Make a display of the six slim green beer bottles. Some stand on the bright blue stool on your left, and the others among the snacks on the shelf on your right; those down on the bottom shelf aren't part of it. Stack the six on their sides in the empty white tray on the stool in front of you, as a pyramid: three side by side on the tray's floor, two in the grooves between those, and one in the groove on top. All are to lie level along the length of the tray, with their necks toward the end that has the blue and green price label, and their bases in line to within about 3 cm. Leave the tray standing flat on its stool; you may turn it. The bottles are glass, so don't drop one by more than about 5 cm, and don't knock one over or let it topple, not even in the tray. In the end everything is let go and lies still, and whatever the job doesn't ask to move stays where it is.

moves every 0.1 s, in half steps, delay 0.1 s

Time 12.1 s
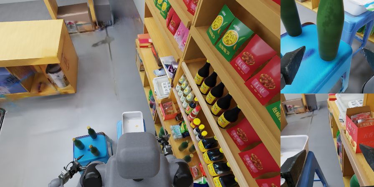C555 R548845389481527594598500520089e582789235 L393866329553541574582499443088e399772226

L489506505e513524511
L494502503e519520504
L494498505
L496498502
hold
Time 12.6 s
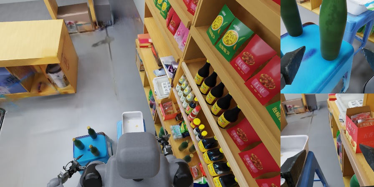C555 R548845389481527594598500520089e582789235 L392867330553541574582499442088e400775228

hold
L514510520502502500500
L529520539504504500500
L538524552506504497500
L534524546504504498500
L527520539504504498500e522540534
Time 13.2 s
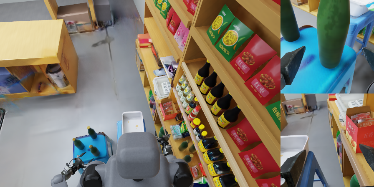C555 R548845389481527594598500520089e582789235 L398871338556539573580500439088e401780233

L515512522e524530519
L510508521
L508510519
L512510521502502498500
L512510515
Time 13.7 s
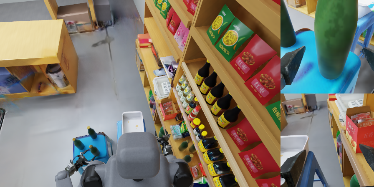C555 R548845389481527594598500520089e582789235 L401874344558537573579500438088e405786238

L510508513e516518514
L509508511e517518510
L508504513
L505504511502502500500
L505504509
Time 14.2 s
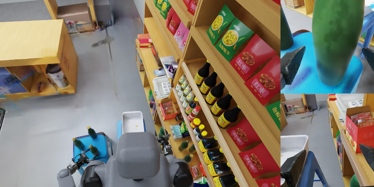C555 R548845389481527594598500520089e582789235 L404876347558537572578500437088e407789241

L505504506
hold
hold
hold
L500502500500500500460
L500500500500500500460
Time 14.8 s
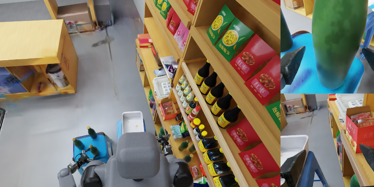C555 R548845389481527594598500520089e582789235 L404876347559536572578500437080e407789242

L500500500500500500463
L500500500500498500482
L498500500500498500483
L498500500500500500483
L498500500500500500483
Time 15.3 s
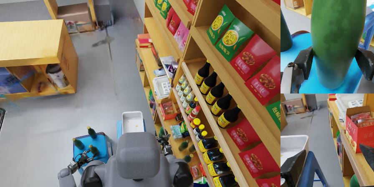C555 R548845389481527594598500520089e582788234 L404876347559536572578500437060e406789242

R510502483498504500500 L498484500500504504490
R518504466498508500500 L498468500501508508490
R528508446496512502500 L505464507506518515490
R535510438494514503500e515462458 L510466521511526523490
R525508457496510502500e526470477 L508474521510518515490
R517506458496506500500 L520476534512518515490e499506512
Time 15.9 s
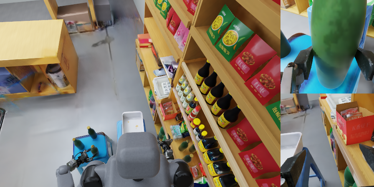C555 R555847379489530595599501511089e582782227 L405873347563543564568510427060e403787241

R526506447496510502500 L531480541512524521490e498510518
R535508434494514503500 L541468560515528524490
R535510434492514501500 L544466569515530524490
R531506438494514503500e512458466 L552466569515530524490
R531504440496514502500e517460472 L554468568515530522490
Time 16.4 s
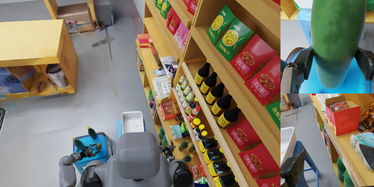C555 R562848366498533594600503501089e583775220 L413872355566553553547526415060e402788245

R514504460496506500500 L538472550512518513490
R512504460496506500500 L536472552512518513490
R519502456496510500500 L544478553512524519490
R518504462496508500500e511474487 L542472552512518513490
R518502462496508500500e517474488 L541466556514518515490
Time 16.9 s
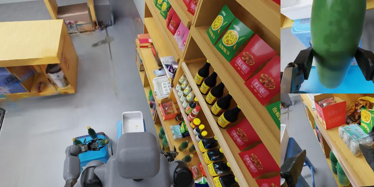C555 R567849355505536593600503493089e584768214 L423870365567560543524537410060e400790253

R517500458496508502500 L546474553512524521490e480498537
R512504462496506502500 L544470547512518513490e477494531
R516504462496508500500 L542466552514518515490
R521502457496510500500 L548476549512524521490
R514502466496508500500e511478493 L545470545512518513490
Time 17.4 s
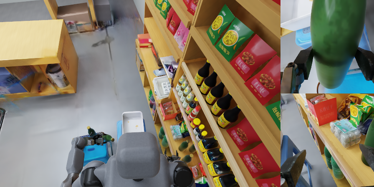C555 R571849346511539592599504486089e586762211 L432868374563569536502545411060e398790261

R518502466496508500500e515478494 L546464549514518513490e484496540
R516500460498508500500 L546476547512524521490e482494550
R522504449496510500500 L561468557517530524490
R522506449494510501500 L565462561517530524490
R527506453494512501500 L565466555515530524490
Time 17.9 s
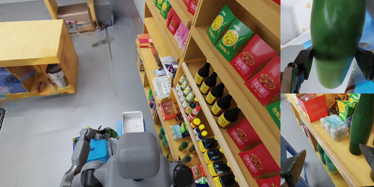C555 R577850335519542589597503478089e586755207 L443864386554579530471551419060e397791274

R527504457496512500500e507474491 L562468553517528524490e497498565
R528504461496510500500e511476495 L562470551517528524490e497494565
R524508461496508500500 L562472547515530526490
R528508463496510500500 L564476545515528524490
R530510462494510501500 L566478547517528524490
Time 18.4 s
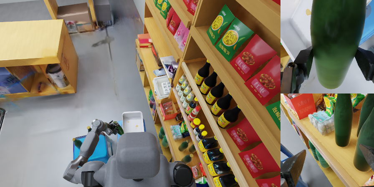C555 R583851326526544586595503470089e586750205 L455862395541587527443548433060e398791288

R530508466496508498500 L565484543515528524490e518494568
R531508468496508498500 L567486543515528524490e517490575
R531510470496510498500 L564492545515528526490
R531510474496508500500 L565498543513528527490
R532510478498508500500e508494501 L569502540511528527490
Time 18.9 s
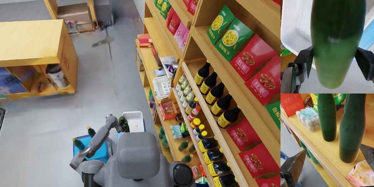C555 R590854319533548582592502462089e585747204 L471862405525592529417536458060e406791305

R530510480498506498500 L567504541511528527490e539486576
R526510483498506498500 L561506537511526525490e532480573
R523508487 L548506535510522521490
R519506490498504498500 L540504530510518517490
R511504493 L524500519505510509490
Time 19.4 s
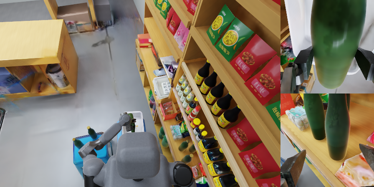C555 R596855315537548580591501458089e586746204 L484865412512594533404519479060e415789319

R509504495 L520498516505508507490e504478536
R509504495 L516498518505508509490e501474540
R509504495500502500500 L518496520505510509490
R508504497 L518494518505508506490
R508504497 L516494516505506506490
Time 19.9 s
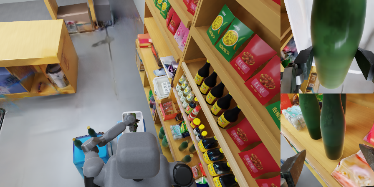C555 R598856314538549579590500457089e586746204 L488868414508594534402513486060e418786326

R506502499 L514494515505506506490e505482528
R506500499498502500500 L516494514505506506490e504478532
R506502499 L512494517505506506490
R504500500 L508492515504502504490
L507490511
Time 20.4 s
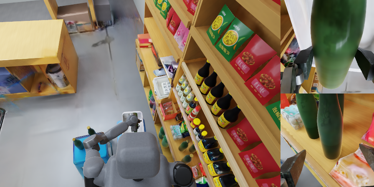C555 R599857314538549578590500456089e586746204 L491869415505593535401509490060e420784329

L503488510
L501488510
L501488510
L503490510
L503492506
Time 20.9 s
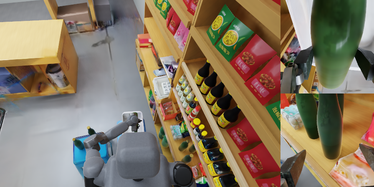C555 R599857314538549578590500456089e587746204 L491868416505593536401509490060e420784330

L502496502
hold
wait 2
R508508515502500498500 L508528501500500496490
R515518528504498498500 L518556502501500490490
R521522540506498497500 L520580496499500488490
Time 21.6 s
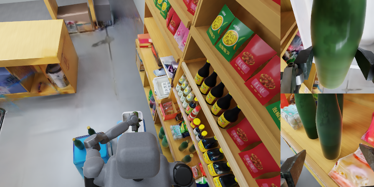C555 R600858315539549578590500456089e587748204 L493869418508592538401512491060e421784330

R513514527 L507560487
R512516531506498497500 L505556491500498496490
R514522539506496497500 L516560498501498492490e514504502
R519524542506496497500 L519570490499500490490e518504502
R516518534e489534513 L507558491497500494490
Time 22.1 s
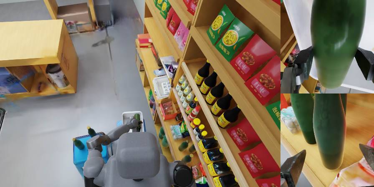C555 R605863324538544581591500458089e588757209 L499886418516591539403521491060e425786329

R513516529504500500500e483532510 L502534498
R511516527504500500500 L505520491
R511514525 L509514491
R508510521504500498500 L509512491
R506508517 L505512491
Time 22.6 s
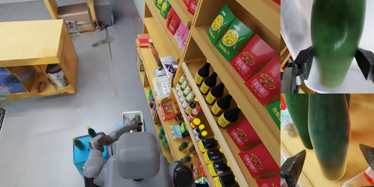C555 R607867329538542583591500458089e587763212 L499889418517591539403522490060e427787329

R504510516 L505510491
R502508514502498500500 L505510491
R502508514 L507510491
R504508514e488514503 L507512491e501494506
R499504510e486510502 L505510491e499494506
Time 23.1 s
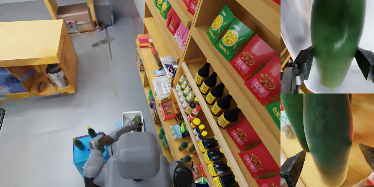C555 R609869333537540584591500459089e587766214 L500891417517591538403522490060e428787329

R500502504 L502504496
hold
hold
R496500502
R496500502
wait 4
R498500500500500500460 L498500500500500500514
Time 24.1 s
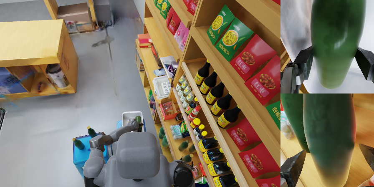C555 R609869333537540583591500459089e585767214 L501891417517591538403522490060e428786330

R500500500500500500460 L500500500500500500508
R500500500500500500461 L500500498500500500506
R500500500500500500480 L497510490
R502500500500500500483 L499510490
R502500500500500500483 L499508492
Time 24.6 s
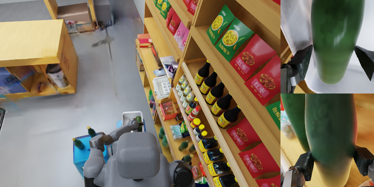C555 R609869333537540584591500459060e586766214 L501890418517591539403523490067e427786330

R500500500500500500483 L497506494
R500484500502496498490 L495476489
R498468498502492498490 L492448483
R483466506505480491490 L494428485500498496500
R472466519509472487490 L501422488501496492500
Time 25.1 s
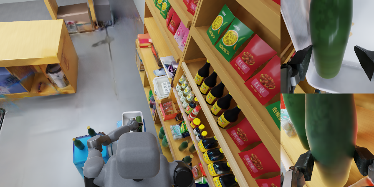C555 R607867332533540586594498465060e587764213 L499883415517591538403522489067e423786329

R476476517507476489490e500496498 L503436492501496492500
R464484518505476487490e494502497 L497456492500488482500
R449480526506472483490 L491468493499478472500
R436480536506470483490 L475476493497474472500
R432480540506470483490 L477476493497476472500
